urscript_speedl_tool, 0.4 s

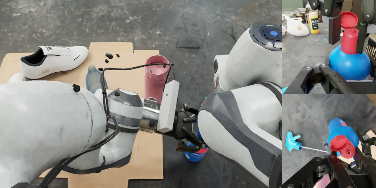R 191 610 247, 0 100 0, -72 0 -69, 34. L 201 659 239, 96 23 -18, -19 1 -98, 62. Camera 855, 0 87 49, 100 0 0

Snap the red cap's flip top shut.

speedl(in_tool([0.000, 0.001, -0.001, -0.01, -0.01, -0.05]), a=5) # right
rq_move(255) # right
speedl(in_tool([0.000, 0.000, -0.002, 0.00, 0.00, 0.00]), a=5) # left
rq_move(189) # left
